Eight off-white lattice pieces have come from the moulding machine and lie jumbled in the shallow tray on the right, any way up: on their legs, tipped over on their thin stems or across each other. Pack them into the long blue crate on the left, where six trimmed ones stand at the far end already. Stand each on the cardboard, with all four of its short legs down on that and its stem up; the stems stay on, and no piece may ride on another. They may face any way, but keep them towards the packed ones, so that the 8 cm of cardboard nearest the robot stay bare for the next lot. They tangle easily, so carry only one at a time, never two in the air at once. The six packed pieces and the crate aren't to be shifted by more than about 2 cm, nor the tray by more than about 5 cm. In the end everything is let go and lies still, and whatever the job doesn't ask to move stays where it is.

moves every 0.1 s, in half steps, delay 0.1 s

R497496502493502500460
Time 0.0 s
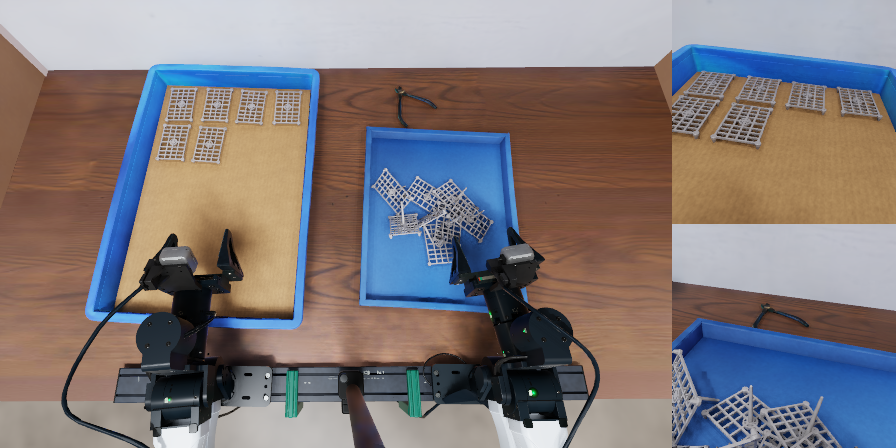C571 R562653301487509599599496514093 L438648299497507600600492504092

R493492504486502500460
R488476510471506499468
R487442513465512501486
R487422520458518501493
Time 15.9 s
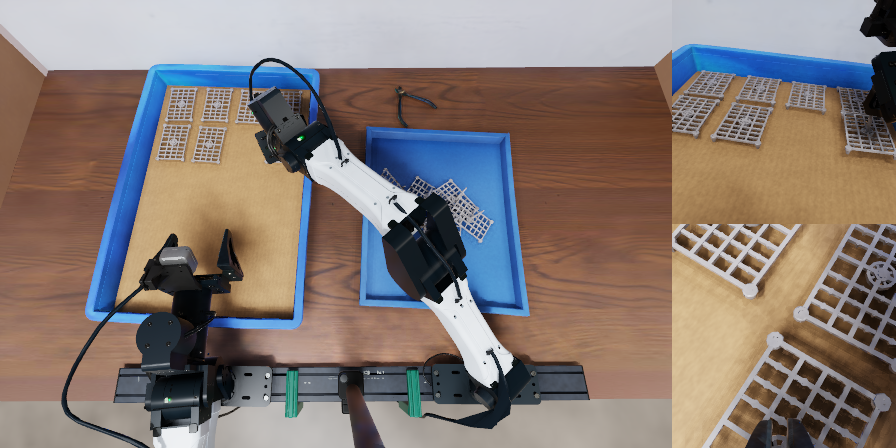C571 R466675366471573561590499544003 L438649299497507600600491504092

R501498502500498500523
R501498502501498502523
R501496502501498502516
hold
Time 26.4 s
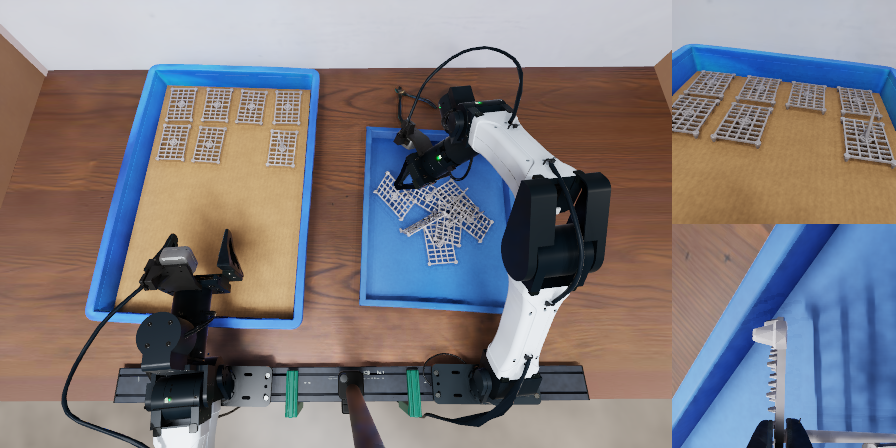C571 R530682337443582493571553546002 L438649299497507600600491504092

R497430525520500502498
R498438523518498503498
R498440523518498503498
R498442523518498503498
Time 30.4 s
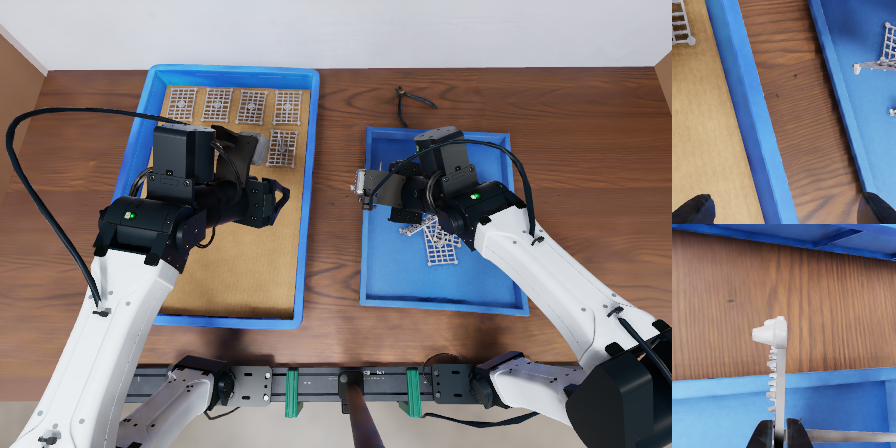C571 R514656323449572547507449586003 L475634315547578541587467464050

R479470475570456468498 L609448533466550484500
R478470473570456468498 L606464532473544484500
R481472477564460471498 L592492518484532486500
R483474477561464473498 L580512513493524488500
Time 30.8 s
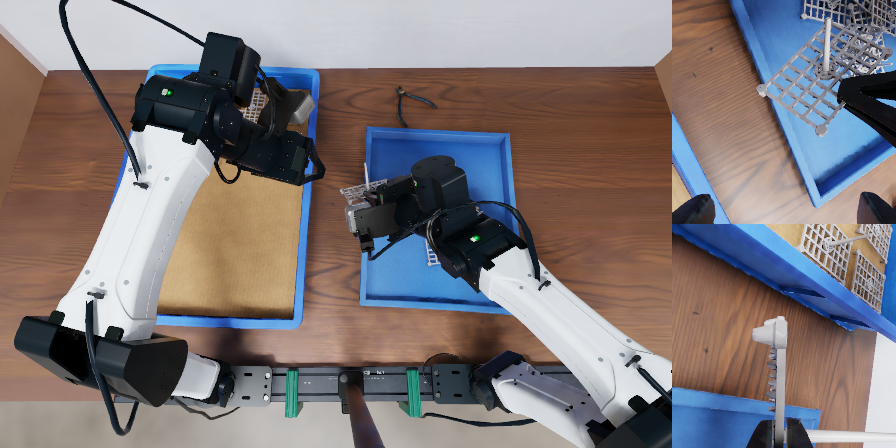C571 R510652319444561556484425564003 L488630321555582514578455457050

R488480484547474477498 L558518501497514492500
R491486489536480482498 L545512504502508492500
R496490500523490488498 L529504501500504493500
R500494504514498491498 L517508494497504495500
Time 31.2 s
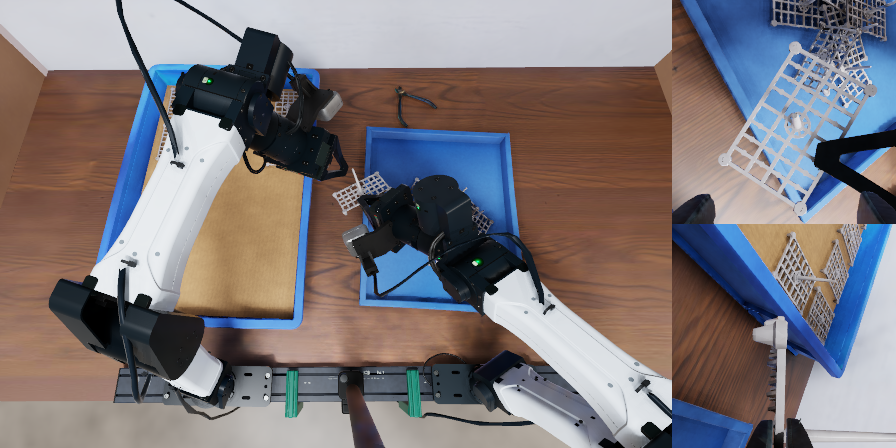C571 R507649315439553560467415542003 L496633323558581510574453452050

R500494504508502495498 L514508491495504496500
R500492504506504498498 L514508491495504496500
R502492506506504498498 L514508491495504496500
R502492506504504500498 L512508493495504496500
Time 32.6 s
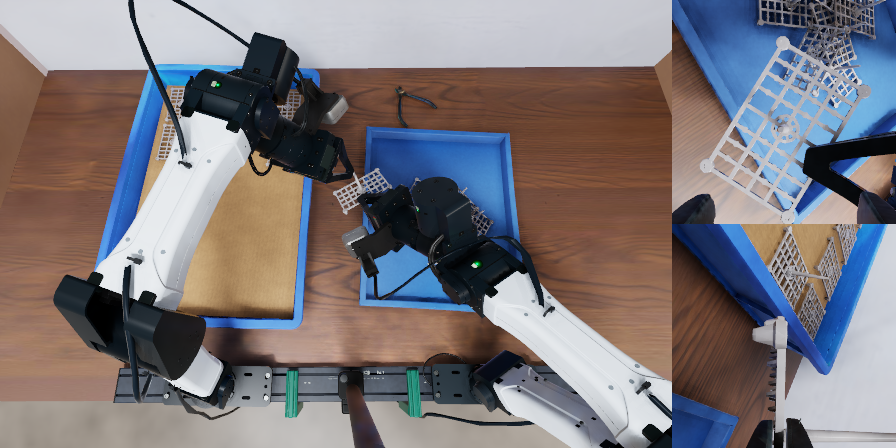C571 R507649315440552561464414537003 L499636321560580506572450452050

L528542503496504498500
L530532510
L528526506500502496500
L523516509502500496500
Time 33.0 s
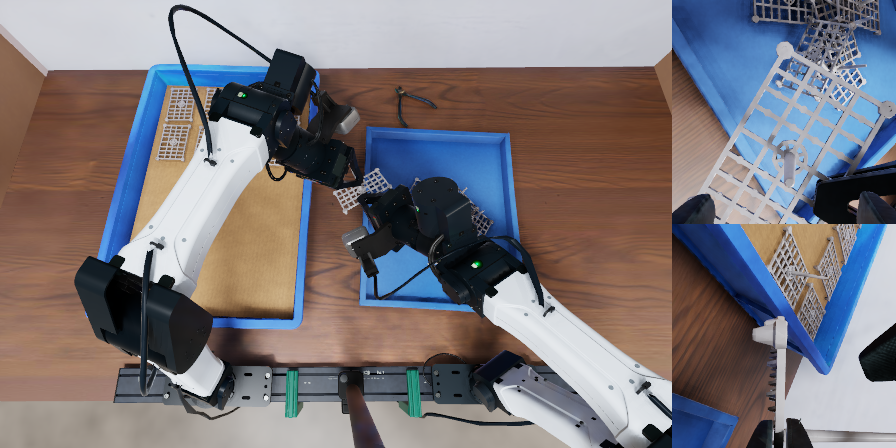C571 R507648315440552561465414537003 L503642323561579504570449450050

L519510512503498498500
L514502510503496498500
L507500507
L500500504
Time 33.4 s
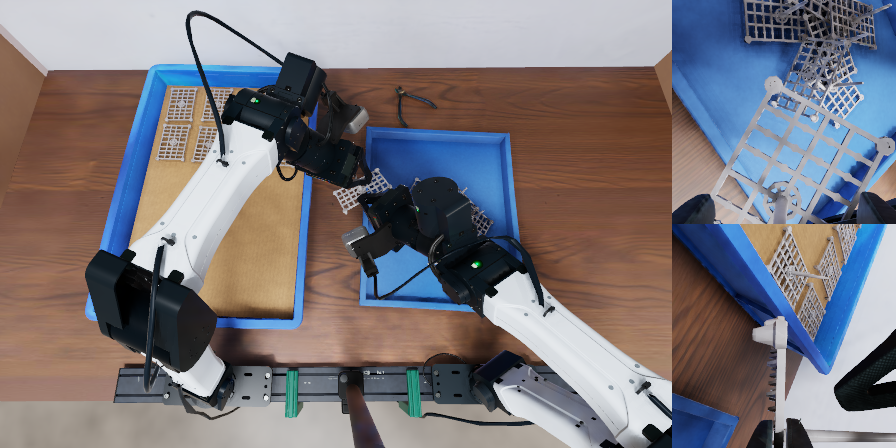C571 R507648315440552561465414538003 L507644325563577506568448448050

hold
hold
hold
hold
hold
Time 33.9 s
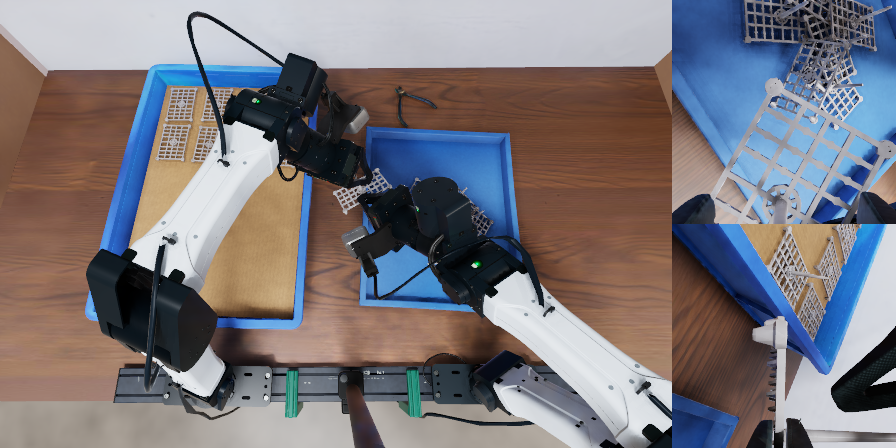C571 R507648315440552562465414538003 L507644325563577506569448449050

L499498503503498501460
L499498503503498501460
L498500501501498502471
L497500499501500502489
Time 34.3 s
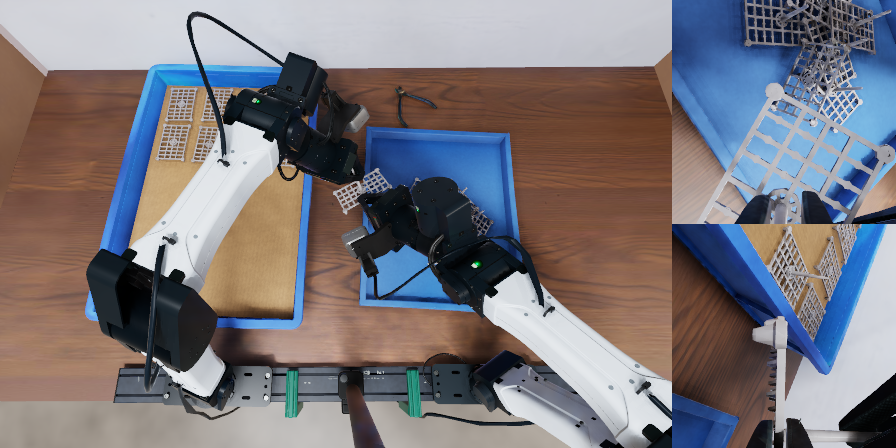C571 R507648315440552562465414538003 L507644325563577507569448450007

hold
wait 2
R500500500500500500522
R498500501500500500522
R500500500500500500515
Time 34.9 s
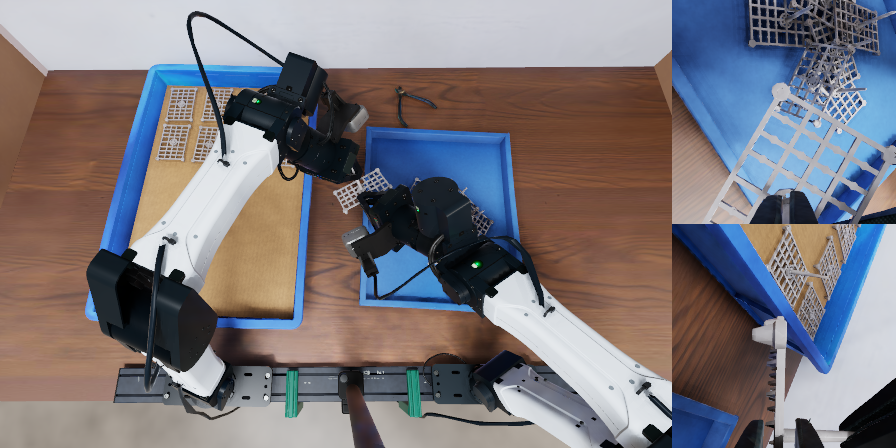C571 R507648315440551562465414537023 L507644325562578507570449450003

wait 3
R506496494 L494500502500498500497
R513490487 L490504506
R538494478494504494500 L467508523502488506497
R561504473489508486500 L446512539503476512497
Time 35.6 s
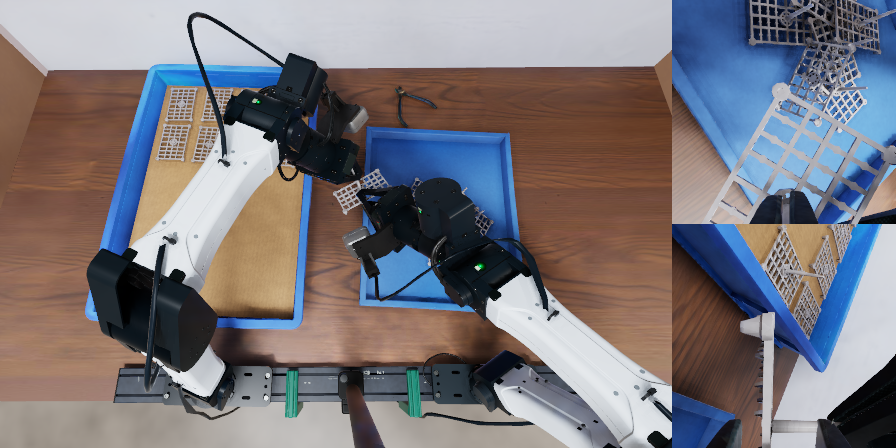C571 R509647313441552561464415538023 L507645325562578507570449450003

R589526479479516475500 L413518560505458523497
R608540491475522468500 L382522579507440529497
R621550504471528462500 L364520591510430534497
R625552511470530457500 L355516589510424539497
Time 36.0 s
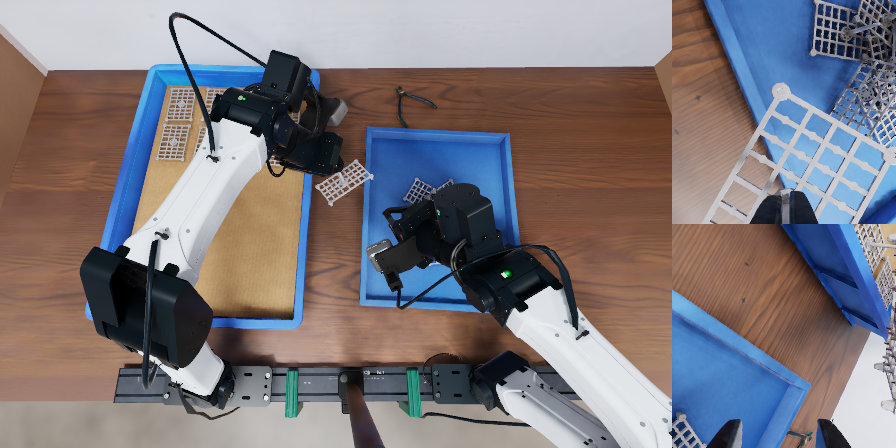C571 R525656308458572555457431558023 L494649334550584520584459465003

R618556515473528458507 L353512589511422540497
R612566516473524458507 L349512591511420540497
R586564519479518466500 L347512595511418540497
R563558521484512475500 L344514601512418542497
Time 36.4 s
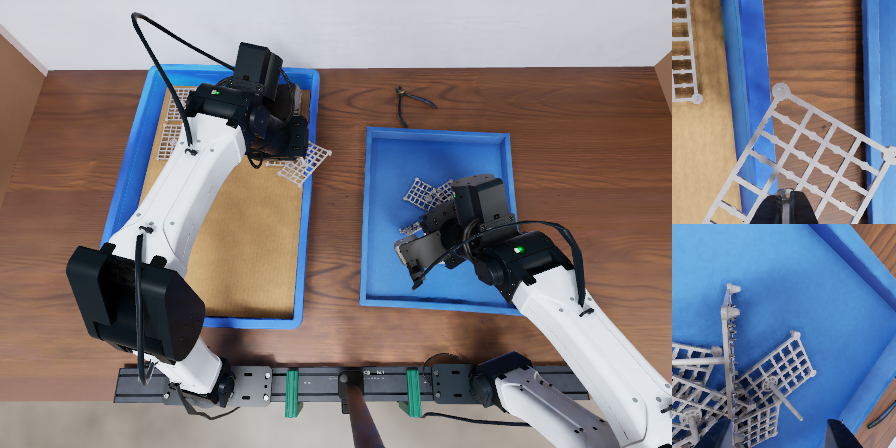C571 R542667309481587546454451574029 L474652344524590535597476496003

R536542520492506484500 L348514601514420541497
R522532519496502490500 L351510597516422540497
R514522510496500493500 L368514584515434535497
R514520500494500494500 L386518570514444529497
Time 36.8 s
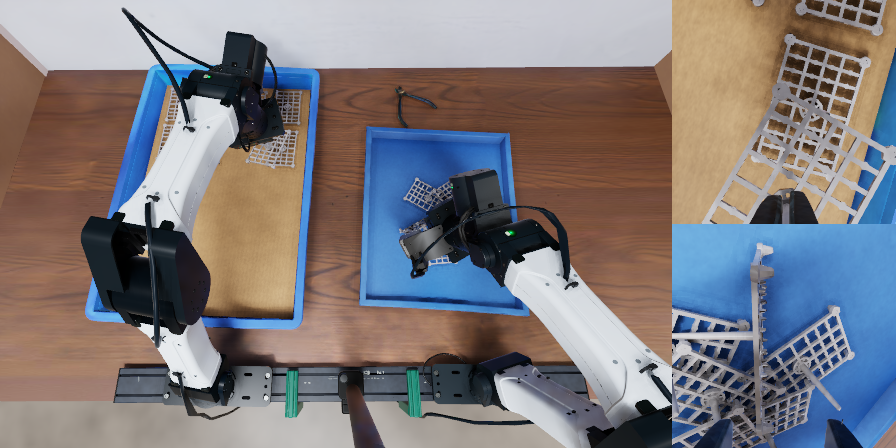C571 R545671312487588545454454576029 L458656355497591540597493524003

R513514499495500496500 L415516549513460520497
R512512500 L438512537511474514497
R512512500 L455500526511482510497
R512512500 L464500518507486507497
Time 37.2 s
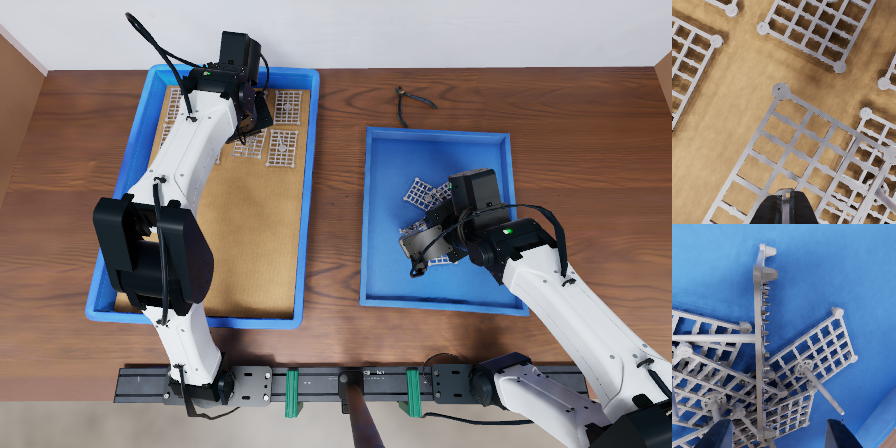C571 R545672312487589545454455576029 L449660362483589542592499538003

R509510499 L467502511504488507497
R506508498 L469504510502488506497
R503504498 L469504510502488506497
R502504496 L469504510503488505497
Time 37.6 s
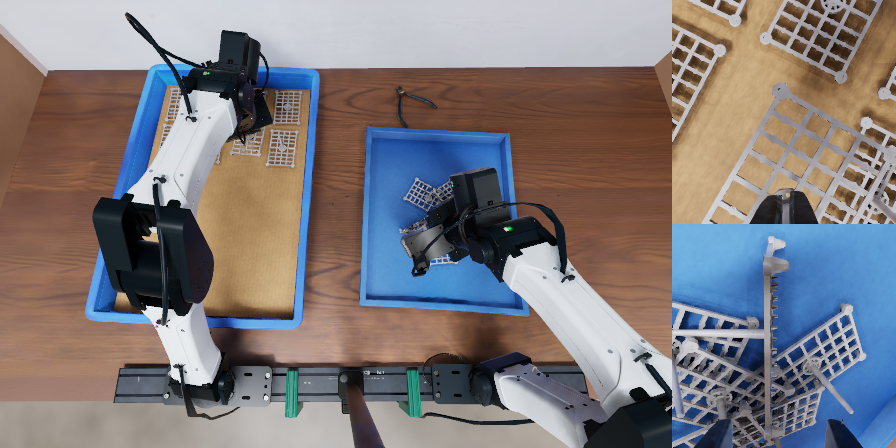C571 R546673312488589544453456577029 L448660362482588543592500539003

R501502497 L473502510503490505497
L484496508504494502497
L493496504
L499496506
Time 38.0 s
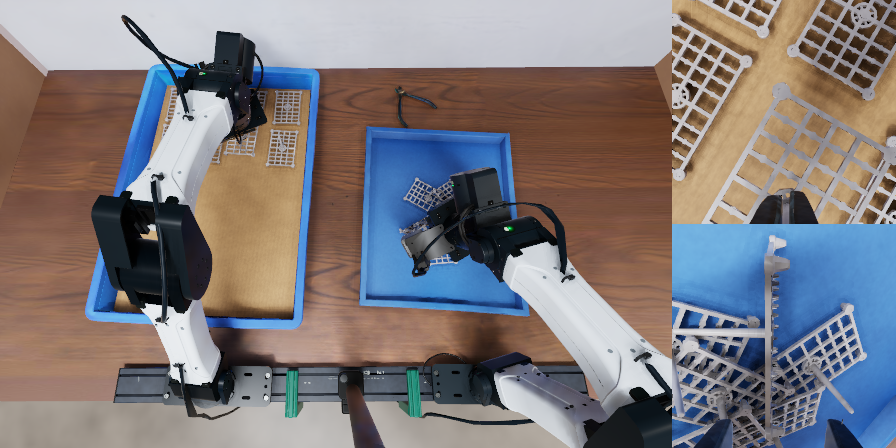C571 R546673312488589544453456577029 L445661363478588543590501543003

L500498504
L500498504
L502496503
L501496502
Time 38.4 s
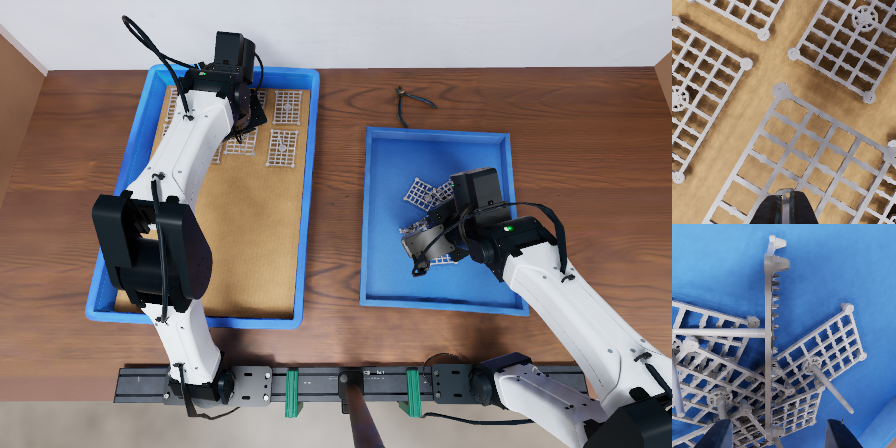C571 R546673312488589543453456577029 L445661363478588543590501544003

L501496502
L501496502
L501496502
L501496502
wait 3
R501526494493500500500 L499504506498500501497
R502550489486500500500 L496512509
R500564496486498500500 L493532511
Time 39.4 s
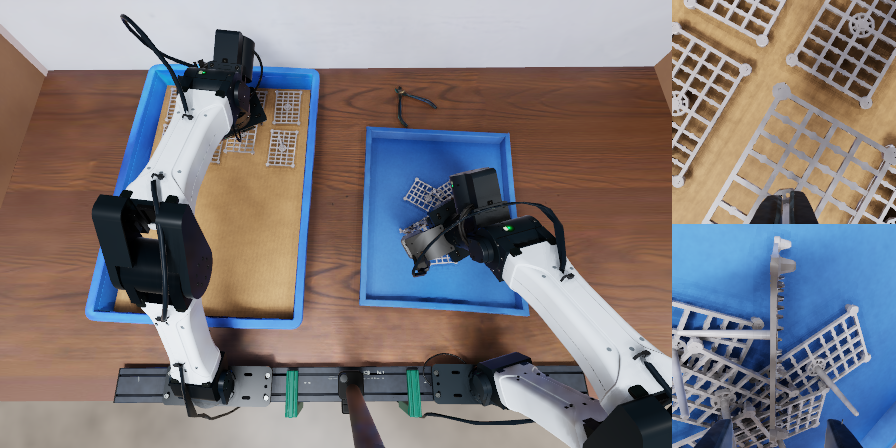C571 R547676311489591540453460579029 L445660364478587544590501544003

R493558507490498504500 L489550509495498503497
R489544516498496504500 L490564504492500503497
R486538519500496504500 L491576494490500504497
R487526520503496505500 L493574485490500504497
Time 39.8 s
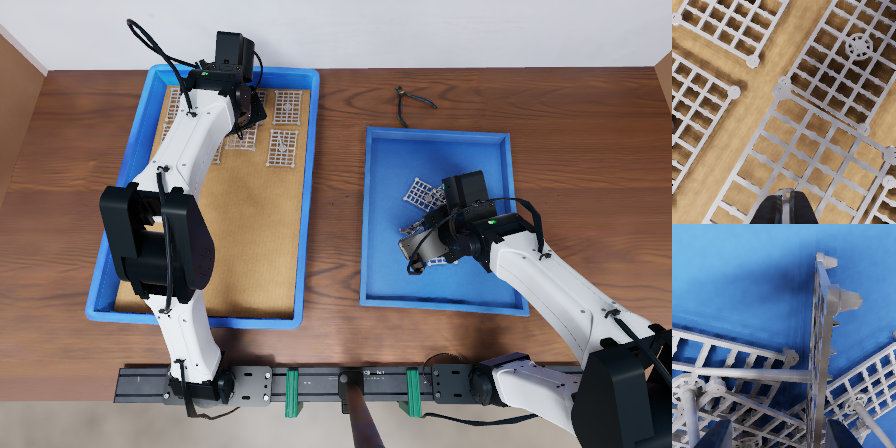C571 R546684314489592538453462579029 L444665369478586546590499544003

R487524517503498505500 L495574477488500503497
R489524509 L495560477488500503497
R492522503498498504500 L495550477488500503497
R492522495495498503500 L496540479490500504497
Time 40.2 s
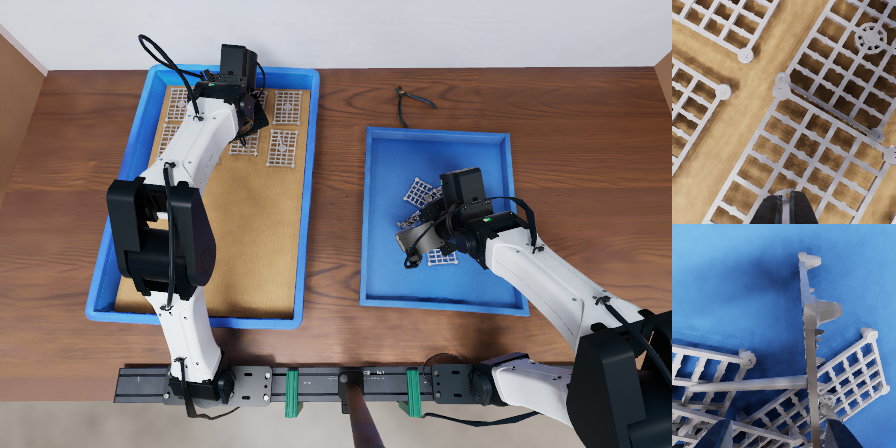C571 R545685317488590541453458578030 L444670369478586546590499545003

R493510500 L496534479490500504497
R492502503 L495534477488500503497
R492502503 L495532477488500503497
R492502503 L496530479490500504497
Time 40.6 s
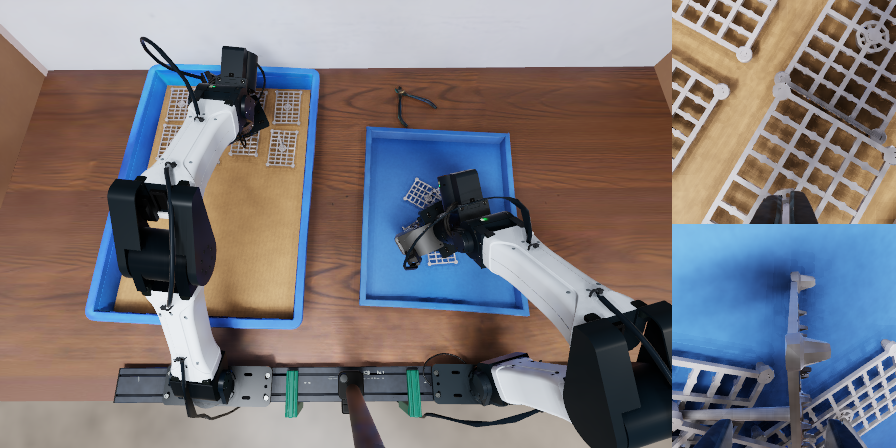C571 R546687317488591540453460578030 L444671369478586546590499545003

R492500503 L496530479490500504497
R493502500 L497526481490500504497
R496502500 L498514489494502502497
R497502499500500500470 L500506493497502502523
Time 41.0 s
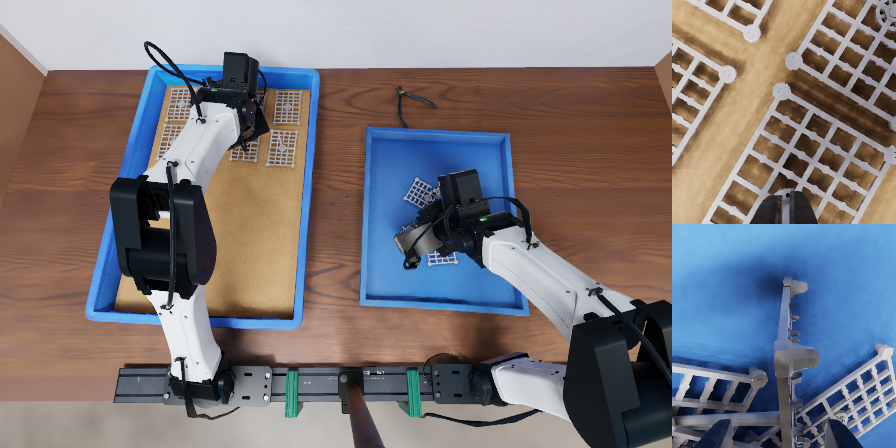C571 R545687317487591540453459578030 L443674367477587543589502545003

R499500498500500500470 L500506493498502501523
R500500500500500500490 L500504496498500501515
hold
L502494503
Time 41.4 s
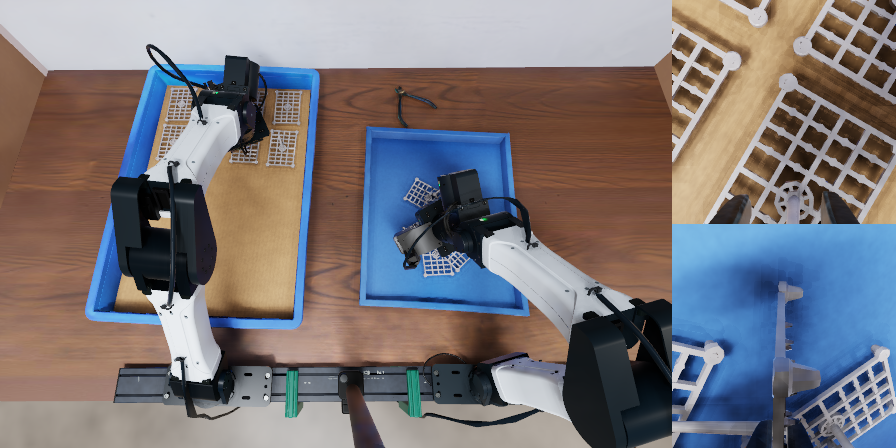C571 R544687317486590541453458578003 L443676365477588541590503544025

L502494503
R498496497 L504484502502500499519
R496494498 L504474502502500499519
R492484498 L506448501502502499509
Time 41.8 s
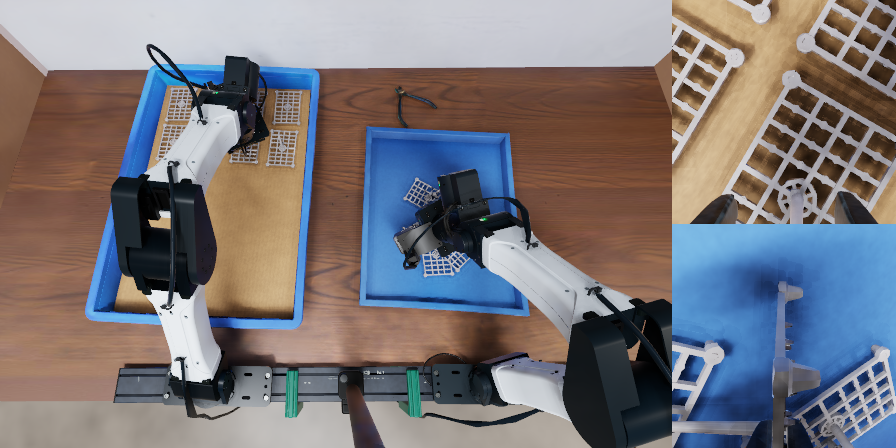C571 R545687317486590540453458578003 L442676364476589539589504544043

R487474501 L507418507506502498500
R486464504 L510390515513502499500
R482456509 L509372518515500498500
R482454513508500502498 L511376517515500498500
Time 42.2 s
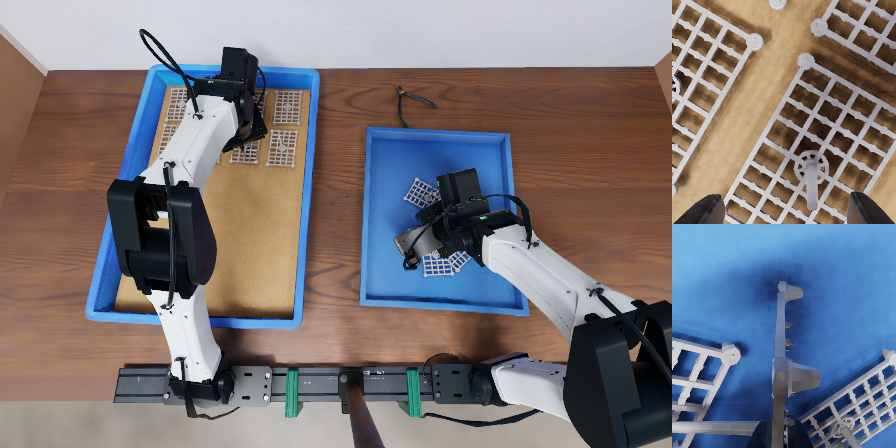C571 R545686315487592537453462579003 L442671362476591535589507544043

R484452520511500502498 L509384522519500497500
R486454523513500501498 L508418516517500497500
R486456526514500503498 L506444510513500499500
R487460525513500501498 L507454507512500497500
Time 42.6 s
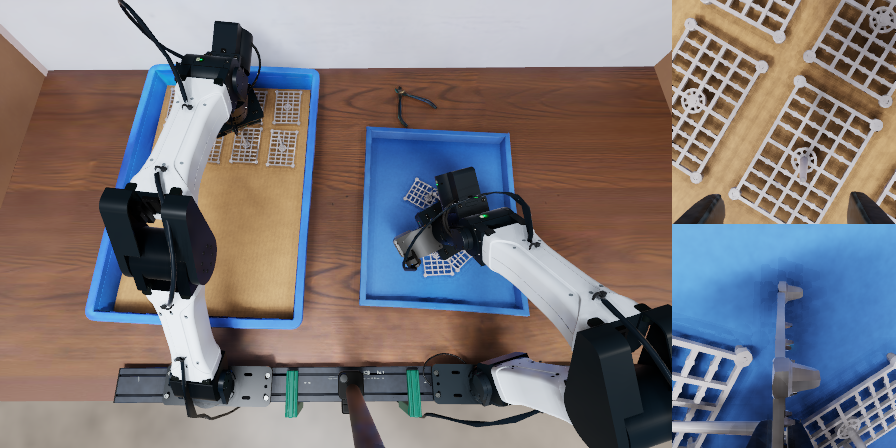C571 R544685314488593535453464580003 L443660364476590537590506544043

R487460525513500501498 L507456507512500497500
R487460525513500501498 L507456507512500497500
R486462523513500501498 L507456507512500497500
R491468520511500502498 L507456507511500498500
R496482509507502500498 L506462506511500498500
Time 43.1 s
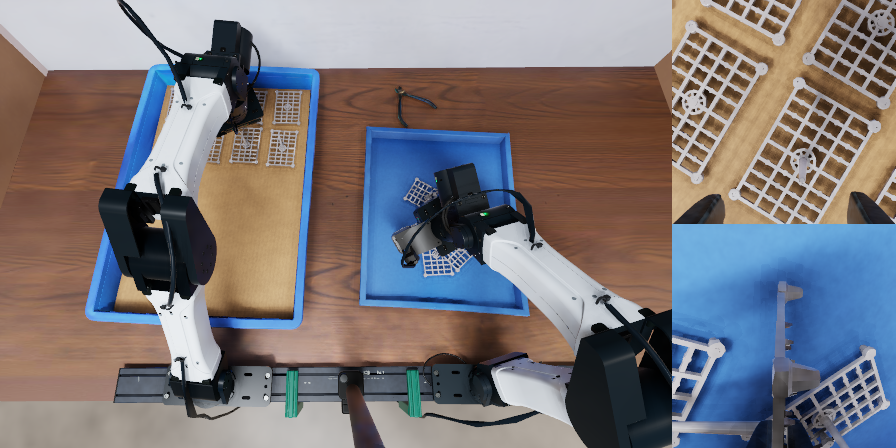C571 R543681316486591539453460578003 L443658364476589539590505544043

R500492504 L502474503506500498500
L501490502
L501504502
L502510499
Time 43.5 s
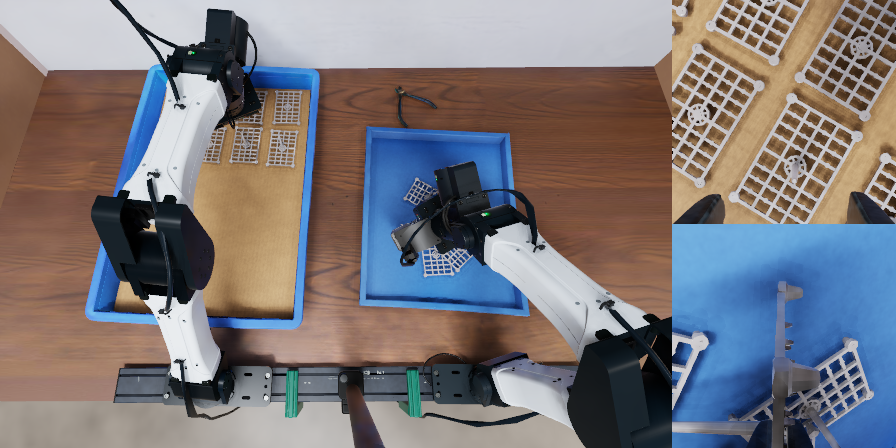C571 R542680317487591540453459578003 L443653365476587542590503544043

L501510497
L499512498
L500510500
L500510500
L502510499
L501508502
L500508500
L500508500
L501508502
L501508502
L501508502
L500508500
L500508500
L500506500
L500506500
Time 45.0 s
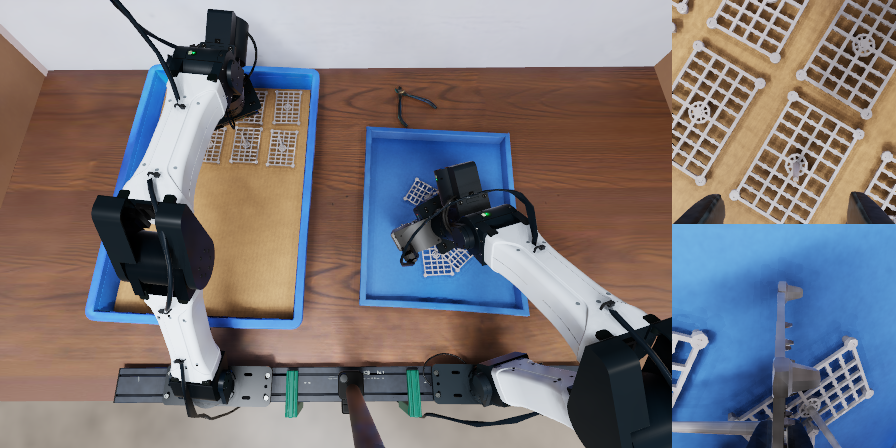C571 R543680317487591540453459578003 L443654365476588542589503545043

L501504502
hold
hold
hold
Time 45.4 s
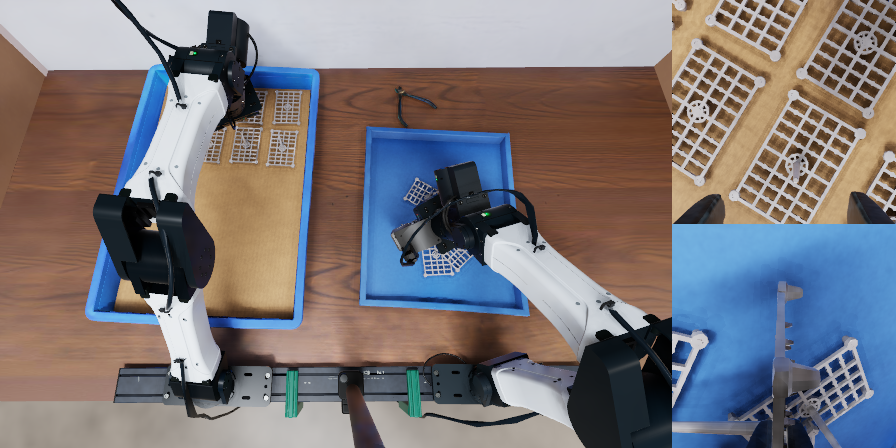C571 R543680317487591540453459578003 L443655365476588541589503545043

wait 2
R498494501 L510498489507498496506
R498488501 L520498480511496491506
R498470501498500501498 L541496445521492477500
R496458498497502502498 L566478421532488465500
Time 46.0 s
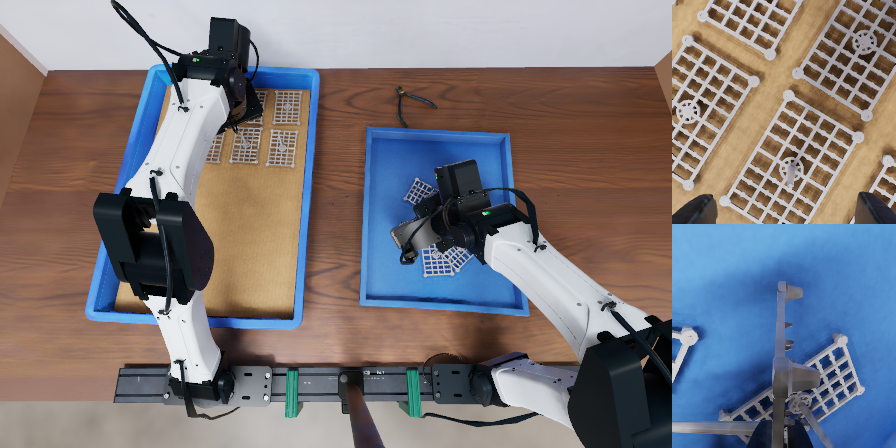C571 R542678317487591540453459578003 L444659364479587544588498547049

R482444509492510510498 L588460397544484453500
R469436518485520517498 L599458387548480446500
R445438530475532528498 L599474380546478442500
R426454537465542539498 L598492379542476440500
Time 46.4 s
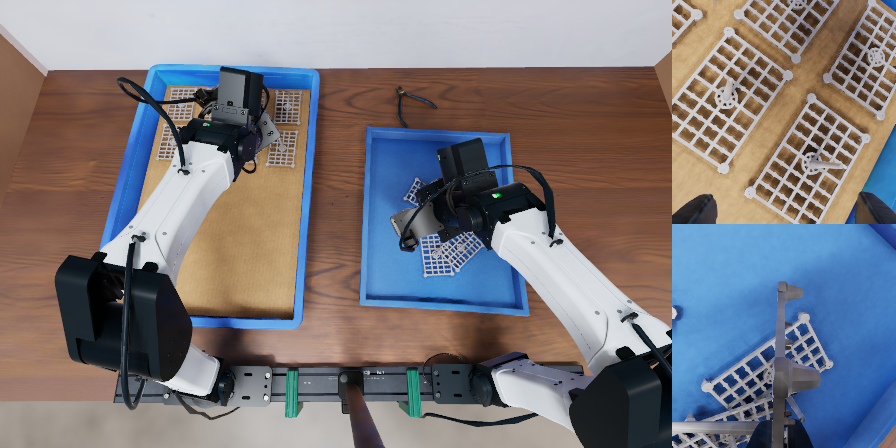C571 R540667320486591538459459582003 L457654351493576564582468547049

R413466538457548544498 L593500377541474441500
R408466537455554548498 L584502378539472442500
R404464539454556551498 L573498383541468441500
R403462538452558552498 L563498387542464443500
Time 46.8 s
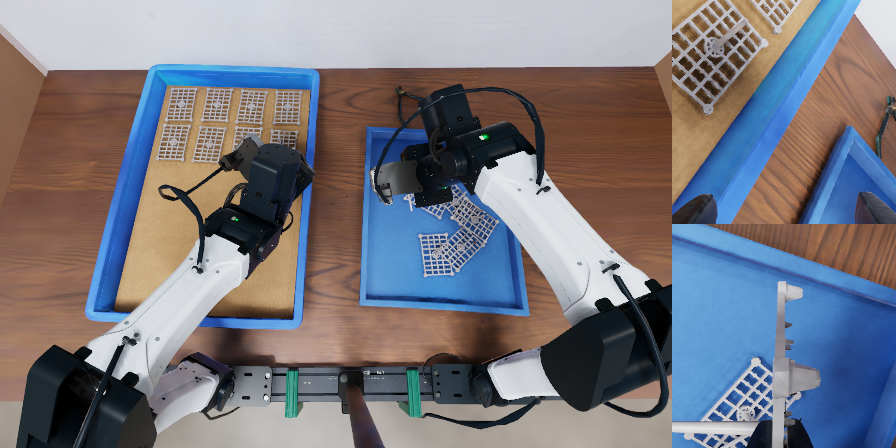C571 R528656328475593527486469594003 L478652333510557582564433538049

R410468533451554550498 L555500389542462443500
R412472530452550547498 L549502391543460444500
R432486520458540538498 L540502394543456444500
R445496511464530530498 L532504397542454447500
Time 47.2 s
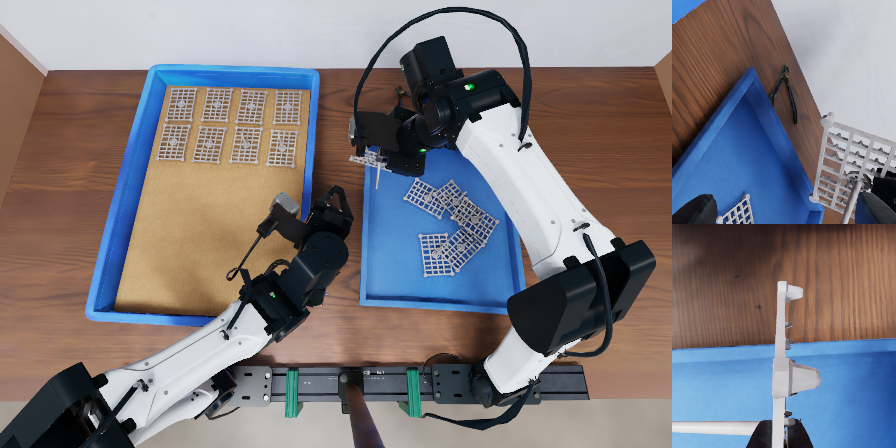C571 R514646336459589519520488597003 L499648312520524595529406518049

R467512500473518517498 L512516426533454458500
R479518497480510510498 L497520450527456468500
R489524493483504506498 L478516502518464484500
R491526494486502504498 L473518536509474499500
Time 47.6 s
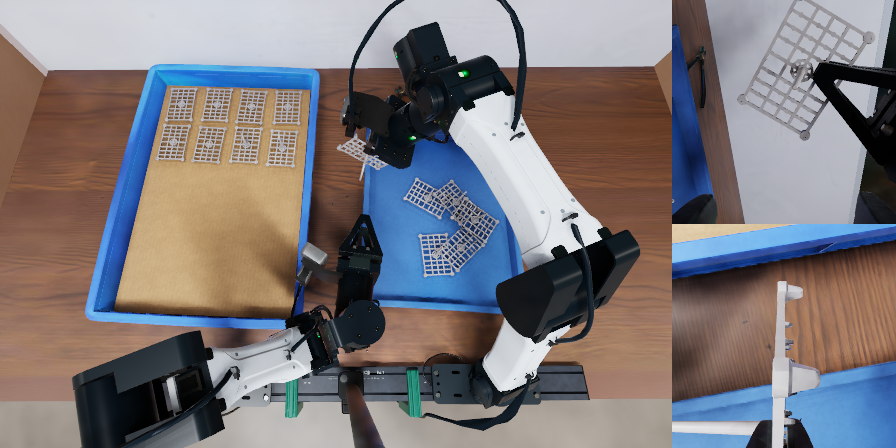C571 R511644337455587518528495596003 L508648303511504599501400504049

R492528495488500503498 L477506562504484507500
R494528494488500503498 L485496578503490505500
R495526496489500502498 L495494563
R498518497491500501498 L502494544
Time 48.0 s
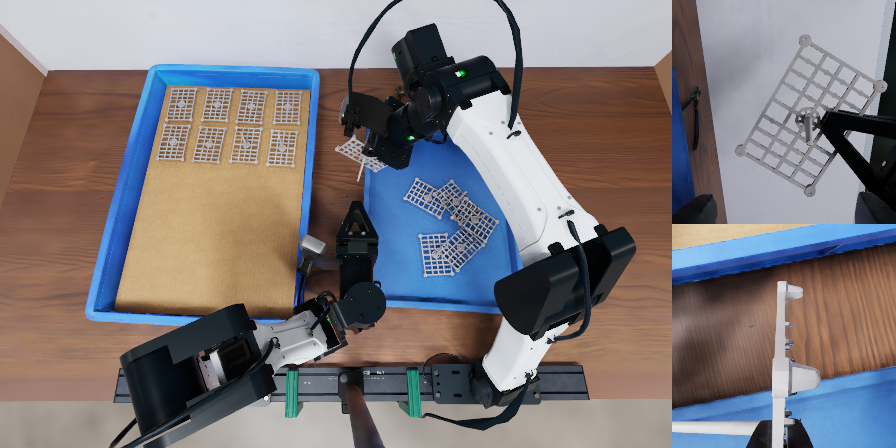C571 R510646337453587515528499596003 L505651314499502600501400502049

R500512496 L505494523
R501506497 L503494512
L499494506
L496494505
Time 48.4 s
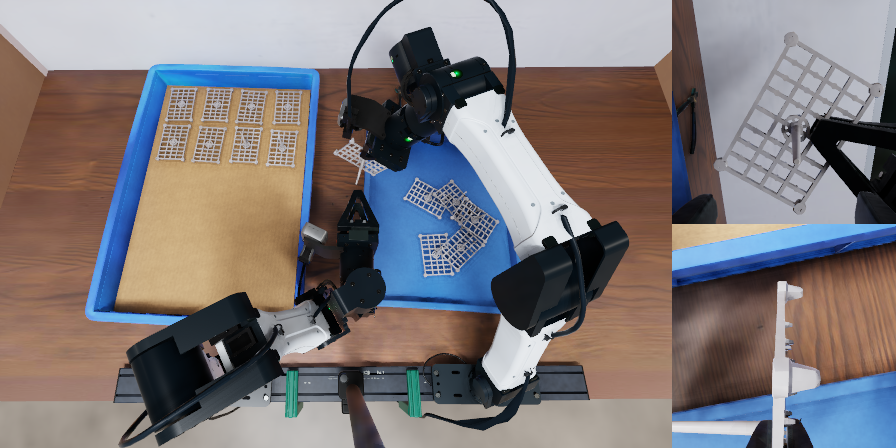C571 R509647336453587513528501596003 L506651316501502600501400502049

L496494505
L497494502
L498496501
L497496499
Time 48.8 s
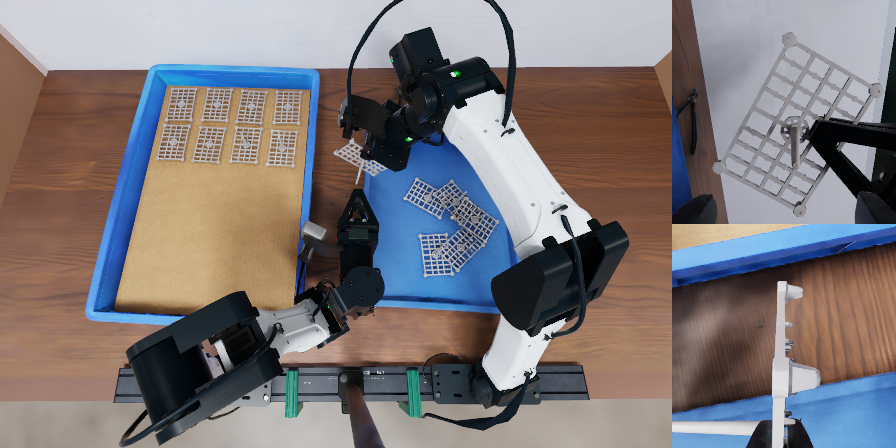C571 R509647336453587512528501596003 L506651317502502600503400501049

L497496499
hold
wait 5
L498498511502498499500
L495498522503496498500
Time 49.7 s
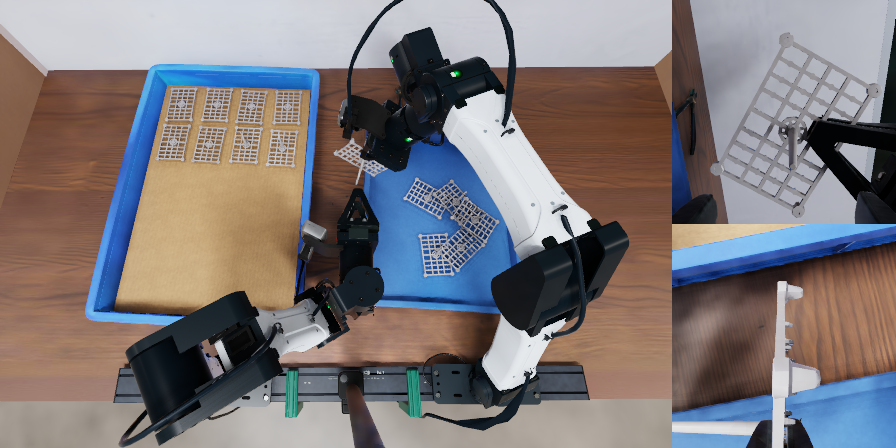C571 R509647336453587512528502596003 L505650317501501600502400501049

L499498536
L508502547503500501500
L515508550
L517512546499506503500
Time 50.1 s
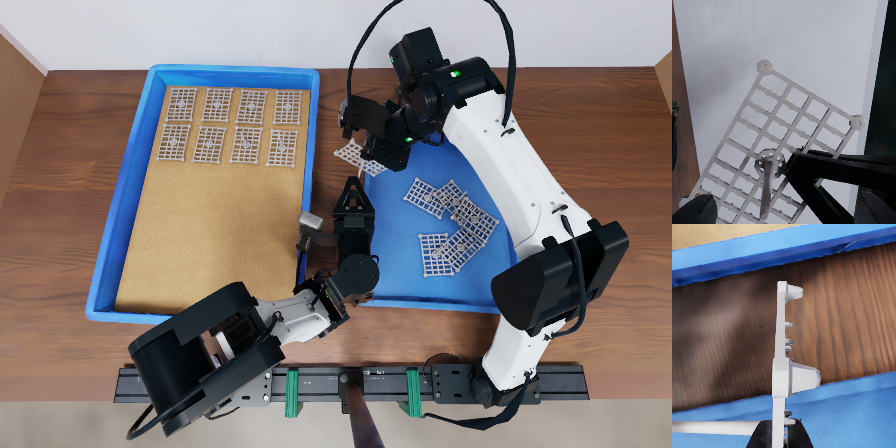C571 R509647336453587512528502596003 L504648324498498600499400498049

L519512533499506503500
L518514524498506504500
L517516515498506504500
L514516510498504504500
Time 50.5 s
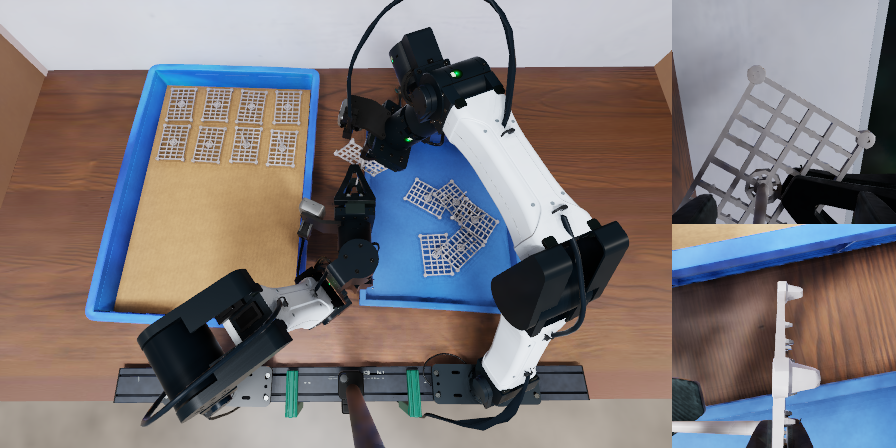C571 R509647336453587512528502596003 L504648327500498600499400498049

L511516507496502505500
L510516505
L510516505498502504460
L510514505498502504460
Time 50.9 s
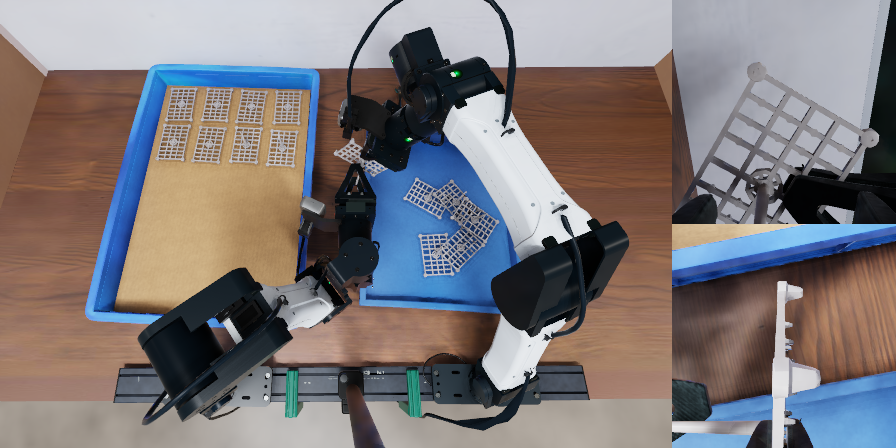C571 R509647336453587512528502596003 L505648328501498600499400498038

L508514505498502504472
L506500501500502500490
L506498501
L503498501
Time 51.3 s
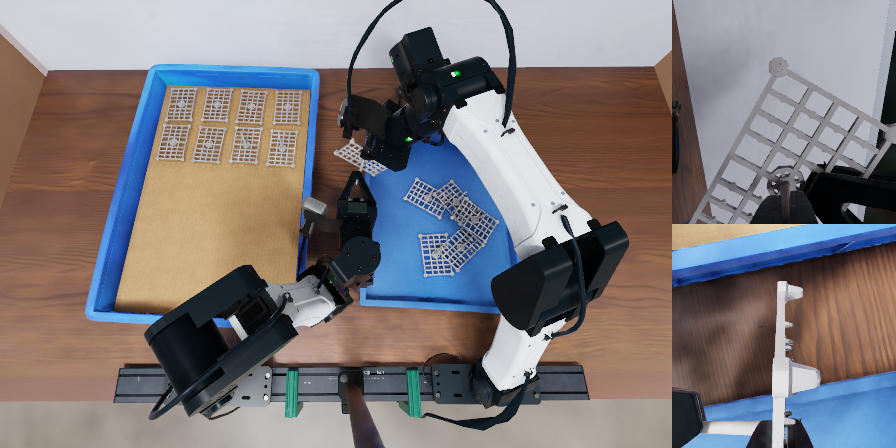C571 R509647336453588513528501596003 L505650328501499600501400499003

L503498501
R502500499500500500522 L503498501
R502500499500500500522 L503498501
R500500500500500500515
L496504498
L494504499
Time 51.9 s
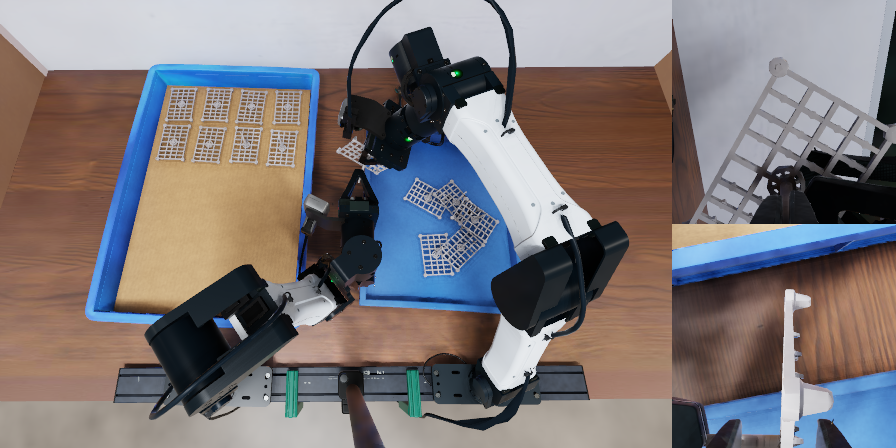C571 R509647336453588513528501596023 L507649328502499600500400499003

L494504499
R503494498 L490508499
R508486497 L488510500497498502497
R517472494501504502500 L466512503488504510497
R526456496504508502500 L448514504478508518497
